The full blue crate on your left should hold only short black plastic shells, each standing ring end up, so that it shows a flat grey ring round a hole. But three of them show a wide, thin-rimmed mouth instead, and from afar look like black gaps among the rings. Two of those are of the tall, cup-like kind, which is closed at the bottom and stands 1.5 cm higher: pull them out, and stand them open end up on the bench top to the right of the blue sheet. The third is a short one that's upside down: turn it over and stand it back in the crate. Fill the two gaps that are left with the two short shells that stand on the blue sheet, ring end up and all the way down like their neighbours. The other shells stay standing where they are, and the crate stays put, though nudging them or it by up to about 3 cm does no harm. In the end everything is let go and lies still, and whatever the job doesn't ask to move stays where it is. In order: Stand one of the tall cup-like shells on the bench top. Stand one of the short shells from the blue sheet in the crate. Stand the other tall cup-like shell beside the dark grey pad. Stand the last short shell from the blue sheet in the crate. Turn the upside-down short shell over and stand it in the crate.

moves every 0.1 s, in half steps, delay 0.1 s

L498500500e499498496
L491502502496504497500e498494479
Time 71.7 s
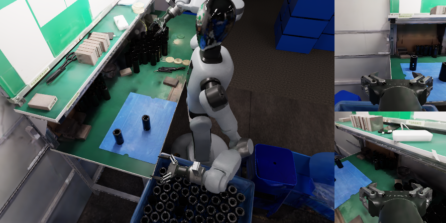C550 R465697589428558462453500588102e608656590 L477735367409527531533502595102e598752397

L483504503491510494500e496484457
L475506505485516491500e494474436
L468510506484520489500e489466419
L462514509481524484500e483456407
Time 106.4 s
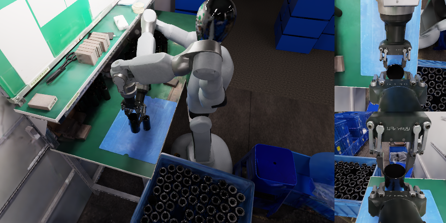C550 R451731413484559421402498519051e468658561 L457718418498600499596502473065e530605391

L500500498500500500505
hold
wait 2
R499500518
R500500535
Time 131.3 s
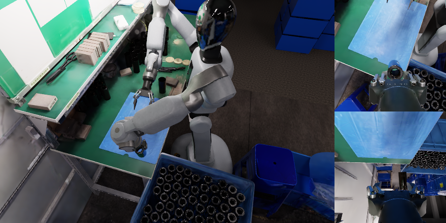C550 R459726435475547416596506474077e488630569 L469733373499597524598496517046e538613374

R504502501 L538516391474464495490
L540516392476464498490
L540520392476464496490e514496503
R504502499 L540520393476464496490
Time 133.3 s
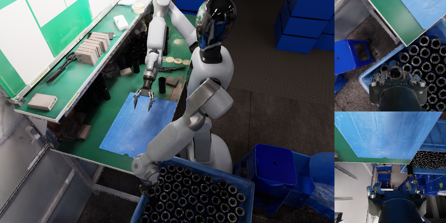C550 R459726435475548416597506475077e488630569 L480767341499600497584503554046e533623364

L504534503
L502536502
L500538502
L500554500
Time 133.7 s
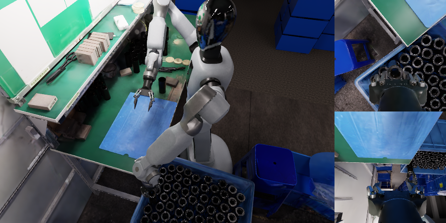C550 R459726435475548416597506475077e488630569 L480774341499600497584502553046e530627361

L500568500
L504576501
L502574500
L500558498e491546470
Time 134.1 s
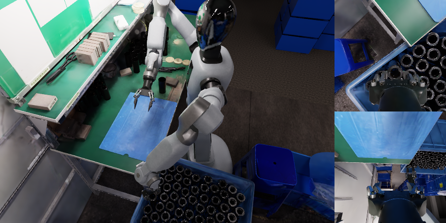C550 R459726435475548416597506475077e488630569 L481790341499600497585502553046e526636355

L500542498e498536477
L496528499
L498524500
L500514498500500500514
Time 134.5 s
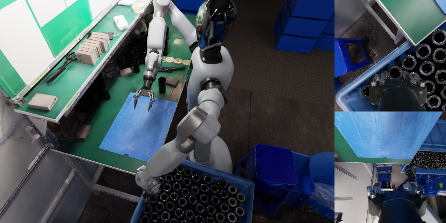C550 R459726435475548416597506475077e488630569 L480795342499600497585502553046e525641353

L500504498500498500507
L498500498500498500505
hold
hold
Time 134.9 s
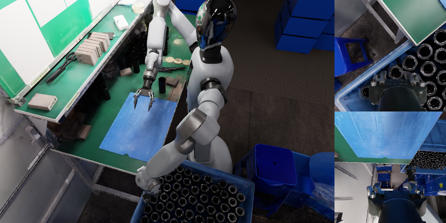C550 R459726435475548416597506475077e488630569 L480795341499600497584502554053e525641352

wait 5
L500484500
L500470500
L496438499
L498418502
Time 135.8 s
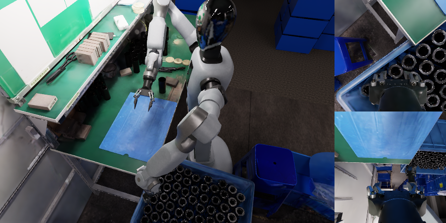C550 R459726435475548416597506475077e488630569 L481790341500600498584501555053e527637355

L496396501
L498386502
L496392499
L498404498e543454530
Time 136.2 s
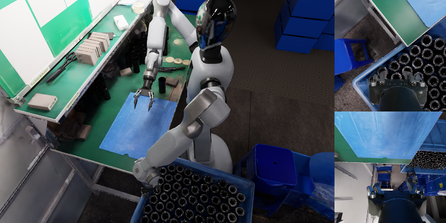C550 R459726435475548416597506475077e488630569 L481766341500600498584501554053e534625362

L500432500e535472519
L496450497
L500476498
L498490498
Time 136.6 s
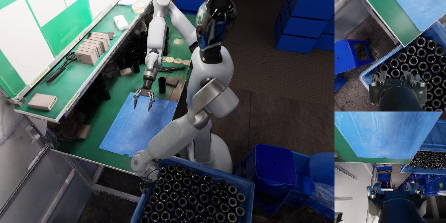C550 R459726435475548416597506475077e488630569 L481758341500600497584502554053e538620365

hold
hold
hold
hold
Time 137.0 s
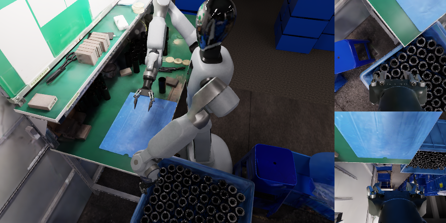C550 R459726435475548416597506475077e488630569 L481758341500600497584502554053e538620365

hold
hold
hold
hold
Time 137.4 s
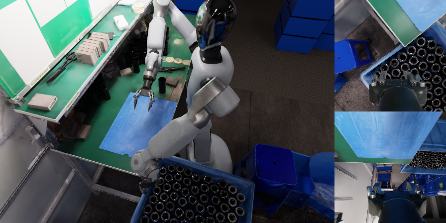C550 R459726435475548416597506475077e488630569 L481758341499600497584502554053e539620365

hold
hold
hold
hold
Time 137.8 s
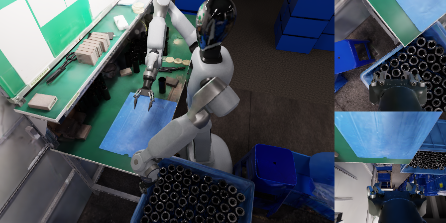C550 R459726435475548416597506475077e488630569 L480758341499600497584502554053e539620365

done
